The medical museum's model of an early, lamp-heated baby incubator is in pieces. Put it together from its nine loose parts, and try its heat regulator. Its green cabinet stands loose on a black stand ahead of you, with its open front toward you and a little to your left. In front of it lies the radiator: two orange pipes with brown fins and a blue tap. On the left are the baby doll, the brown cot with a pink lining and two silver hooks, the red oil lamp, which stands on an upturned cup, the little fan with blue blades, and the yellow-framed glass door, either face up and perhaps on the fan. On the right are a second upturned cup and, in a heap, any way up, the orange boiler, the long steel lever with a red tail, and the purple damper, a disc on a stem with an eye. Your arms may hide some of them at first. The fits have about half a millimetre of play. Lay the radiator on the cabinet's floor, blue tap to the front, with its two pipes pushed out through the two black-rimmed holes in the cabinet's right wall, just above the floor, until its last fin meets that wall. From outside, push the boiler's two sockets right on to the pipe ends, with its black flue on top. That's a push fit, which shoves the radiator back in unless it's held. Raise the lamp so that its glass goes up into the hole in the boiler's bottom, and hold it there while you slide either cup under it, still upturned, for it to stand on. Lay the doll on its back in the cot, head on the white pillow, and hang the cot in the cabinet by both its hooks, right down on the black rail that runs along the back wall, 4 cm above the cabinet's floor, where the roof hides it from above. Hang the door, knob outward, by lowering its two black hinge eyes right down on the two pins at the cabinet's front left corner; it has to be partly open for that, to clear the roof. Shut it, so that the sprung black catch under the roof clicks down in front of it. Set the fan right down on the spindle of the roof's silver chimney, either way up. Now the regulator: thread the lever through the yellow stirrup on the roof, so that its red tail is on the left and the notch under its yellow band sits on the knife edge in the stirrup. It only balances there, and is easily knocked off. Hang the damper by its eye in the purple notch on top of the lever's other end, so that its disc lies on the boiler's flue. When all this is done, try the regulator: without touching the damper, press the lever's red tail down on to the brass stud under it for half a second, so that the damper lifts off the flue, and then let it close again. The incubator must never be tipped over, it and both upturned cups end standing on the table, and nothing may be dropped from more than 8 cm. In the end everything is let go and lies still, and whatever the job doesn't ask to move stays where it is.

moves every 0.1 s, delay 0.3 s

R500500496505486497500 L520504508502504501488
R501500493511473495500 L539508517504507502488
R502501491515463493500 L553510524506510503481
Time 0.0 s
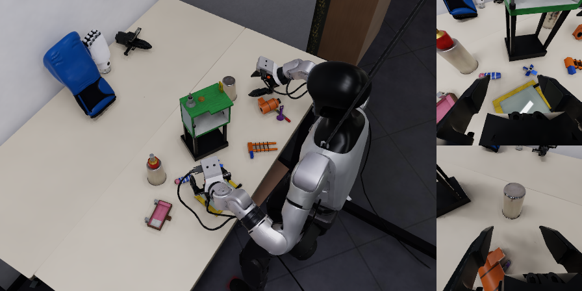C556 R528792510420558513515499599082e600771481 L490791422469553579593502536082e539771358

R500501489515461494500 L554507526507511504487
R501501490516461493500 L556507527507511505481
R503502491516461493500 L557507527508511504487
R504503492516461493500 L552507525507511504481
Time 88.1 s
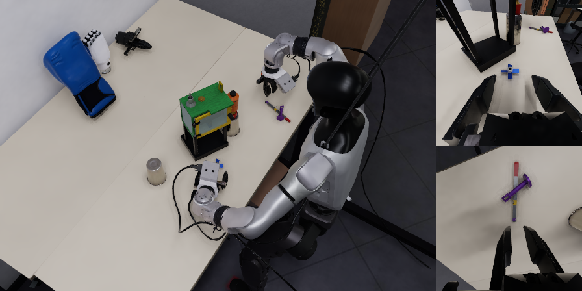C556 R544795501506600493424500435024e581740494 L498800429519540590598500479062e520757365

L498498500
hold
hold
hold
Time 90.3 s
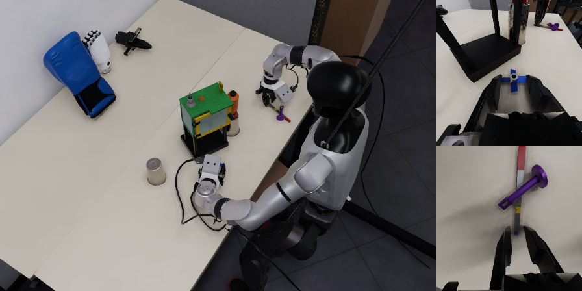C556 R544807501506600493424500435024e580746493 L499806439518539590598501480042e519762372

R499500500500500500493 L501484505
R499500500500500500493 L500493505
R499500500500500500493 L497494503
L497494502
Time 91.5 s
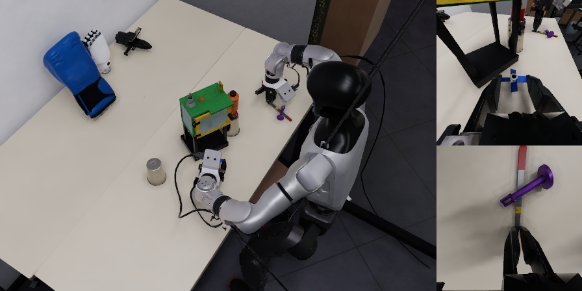C556 R546807502506600493424499435008e580746493 L499799439519540590598500479042e518758368

R516500512
R510494507
R505490503
R502487501
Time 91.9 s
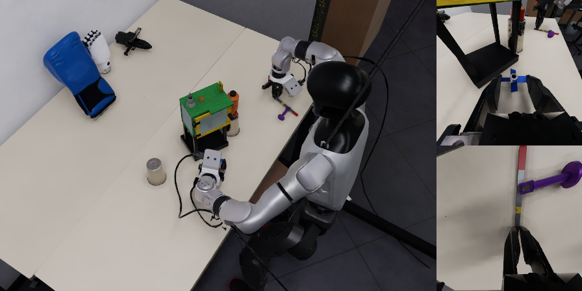C556 R552807508505600493425499434008e582744494 L499799439519540590598500479042e518758368

R500489499
R502490499
R502491500
R502491500
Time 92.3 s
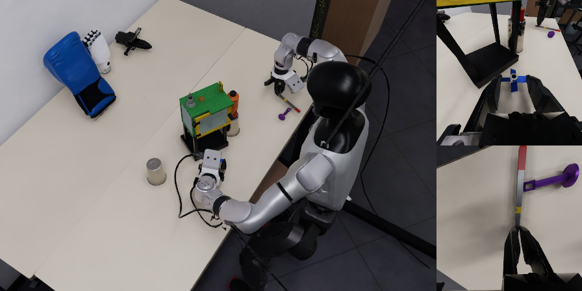C556 R553804509505600493424500435008e583743494 L499799439519540590598500479042e518758368

R502491500
R503494500
R502497499
hold
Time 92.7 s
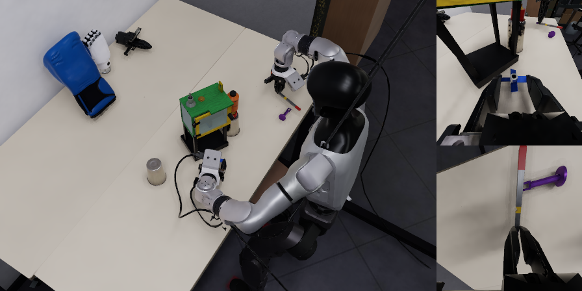C556 R553801509506600493424500435008e584742495 L499799439519540590598500479042e518758368

hold
R502500501
R502500501
hold
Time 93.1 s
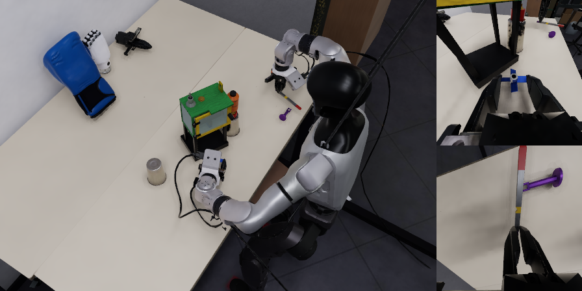C556 R553800508506600493424499435008e584741495 L499799439519540590598500479042e518758368

hold
hold
hold
R500498499500515500493 L497478499499498500490
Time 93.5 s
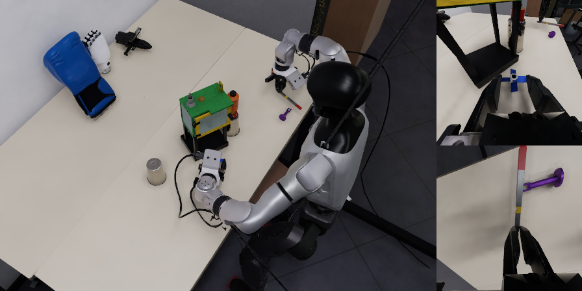C556 R554800509506600493424500435008e585740495 L499799439519540590598500479042e518756368

R500495498500529500493 L494455498498496500490
R499494495498539500493 L493439498498494500490
R497495492497541500493 L497437501498494498490
R496495493497542500493 L496438500498494498490
R497494495498542500493 L495438499498494498490
R497496496499541500493 L494439498498493498490
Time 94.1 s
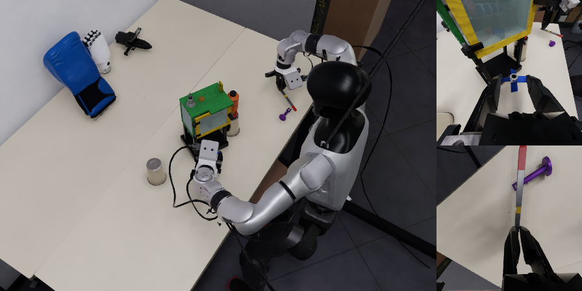C556 R554798510503600492407500463008e590738495 L496783438513542590599503485042e517747363

R498498498499542500493 L493439497498493498490
R498501499500542500493 L489442504498491498490
R497502502500542500493 L484445510499489498490
R497504503500542500493 L476455524502485497490
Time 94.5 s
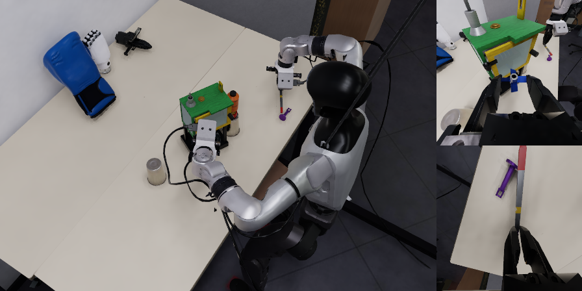C556 R554796509499599490401501512008e595736495 L493760438505544590600503492042e517734361

R497504504501542500493 L469464533504481497490
R497505504501542500493 L472477537503484497490
R497505504501541500493 L475485534502487498490e486501541
R497505504501541500493 L482498524500492498490e491505529
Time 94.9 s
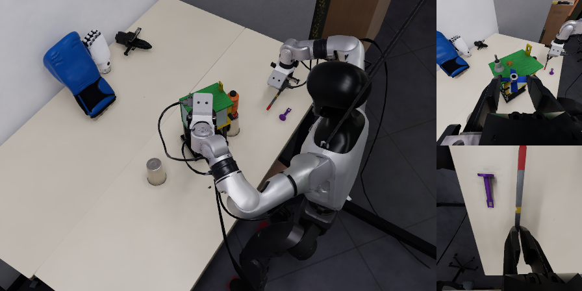C556 R554798510496600491419502559007e597736495 L488740445495542591600504504042e515728367

R498505504501542500493 L486506515500495500490
R498504504500542500493 L489505506500496501490
R499504506500542500493 L494505506
R498507505501530501493e493520499 L496503504
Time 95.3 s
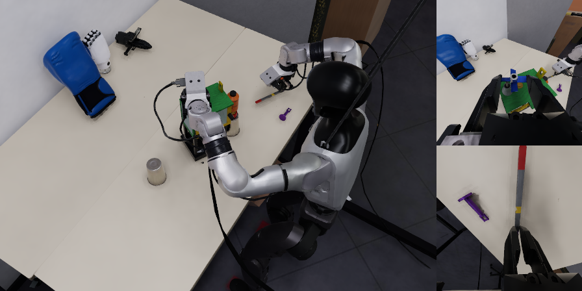C556 R554800511493600495456501590007e594738495 L482736456486540591599501515042e510729379

R498511503501519501493e495519498 L497502502
R495508505502510502493 L497501501
R494504507503506502493 L498501501
R496503503501503501493 L498501501
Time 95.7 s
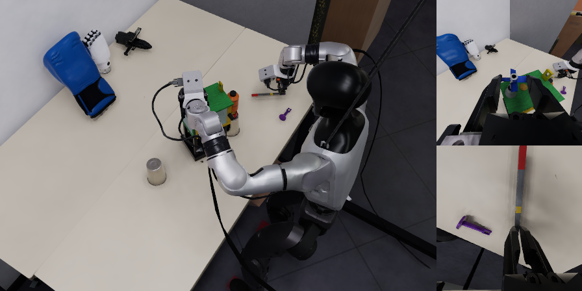C556 R556804511493600496498504600008e591743495 L481737458484540590599501517042e509730381

R497501502 L499501501
R497499502 L498501500
R497498502
R497499501
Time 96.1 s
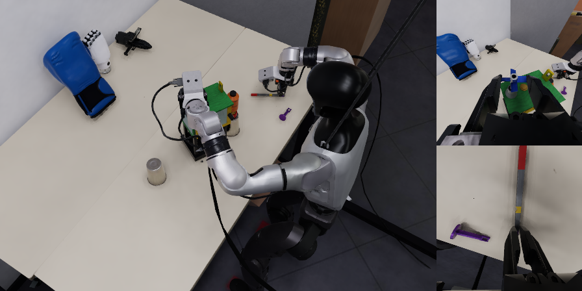C556 R555806512493600498505502600008e590746495 L480737458483540590598501518042e509730381

R497498501
R497498502
R498499501
R498499502
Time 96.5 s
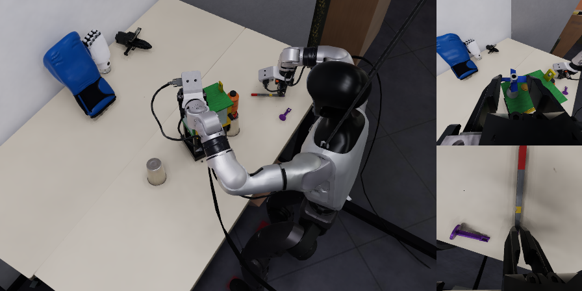C556 R555806512493600498506502600008e590746494 L480737458483540590598502518042e509730381

hold
hold
hold
hold
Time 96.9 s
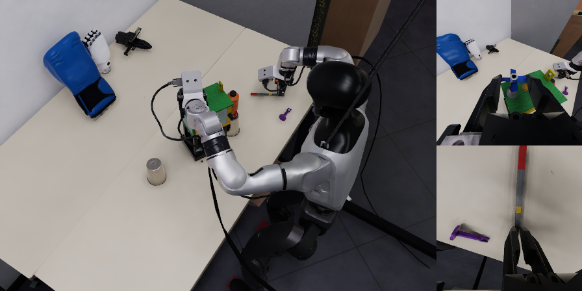C556 R555806512492600499506502600008e590746494 L480737458483540590598502518042e509730381

R500503500
R500505500 L499501499499499500490
R501505500
R503503500
R503502500500500500517
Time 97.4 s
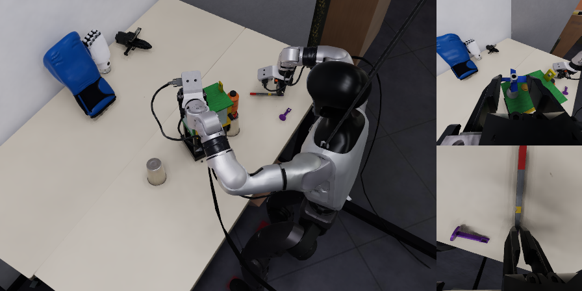C556 R554806512491600499505502600008e590746494 L480737458483540590598502518042e509730381

R502502500500500500517
R501501500500500500513
R502501500
R502501500
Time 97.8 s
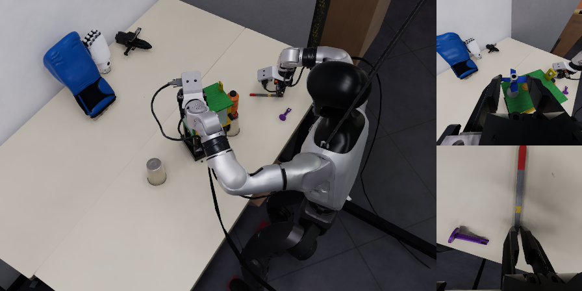C556 R554807512491600499505502600016e590747494 L480738458482540590598502519042e509730381

hold
hold
hold
hold
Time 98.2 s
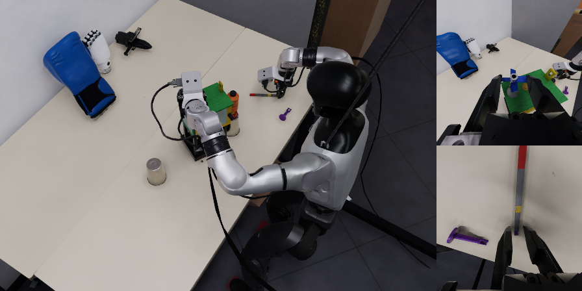C556 R554807512491600499505501600023e591747494 L480738458482541590598502519042e509730381

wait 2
R500495500501500508500
R500491500501500515500 L500500499
R497489499501500522500 L500501499
R490489498501498525500 L500502499
R490490498501498526500 L499502499
R488489499502498527500 L499503499
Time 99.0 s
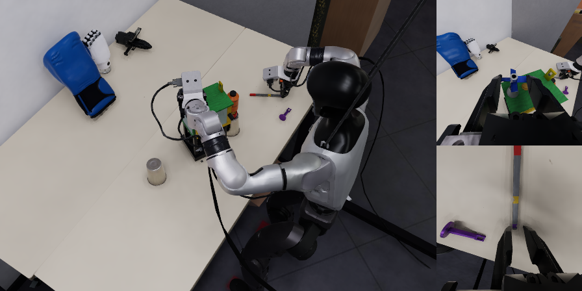C556 R558807513484599500507501600023e597746494 L480737458482540590598502519042e509730381

R488489500502499527500 L500502500
R488488501503499527500 L500503500
R490487502503500527500 L500503500
R491487503503500527500 L500503499
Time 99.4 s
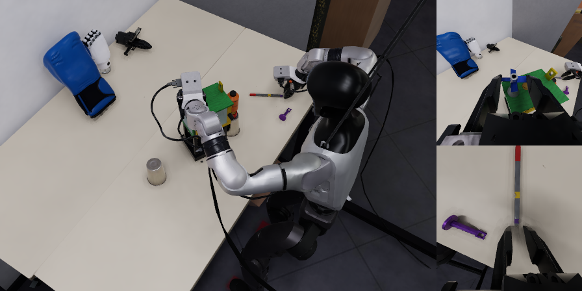C556 R560807512460592500506502600023e610743491 L479738457482541590598502519042e509730381

R492487504503500527500 L500503499
R495489505503500526500 L499504499
R500492503503500524500 L499504499
R503493503503500523500 L499505499
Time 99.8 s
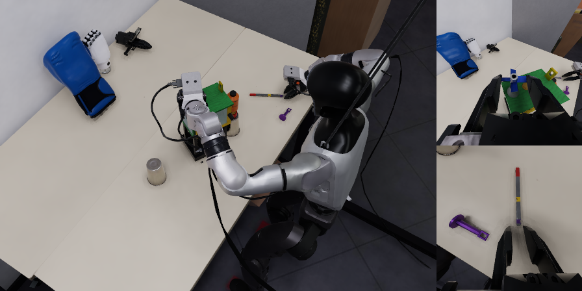C556 R560806511436577502505502600023e617742487 L479738458482540590598502519042e509730381

R505495502503500522500 L499505499
R506496502503500522500 L499505499
R506498501502500513500 L499505499
R504499501502499506500 L499505499
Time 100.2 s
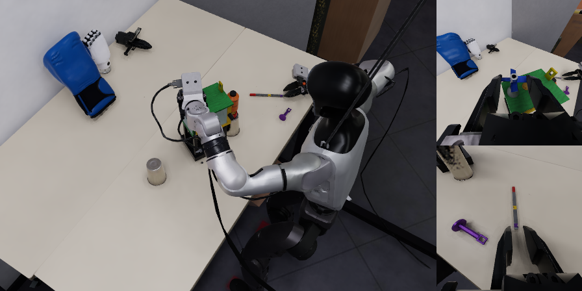C556 R559804512417555504506502600023e622748483 L480738458482540590598502519042e509730381

R502499500 L499505499
R502501500 L500505499
R503502499 L500505499
R502502499 L499505499
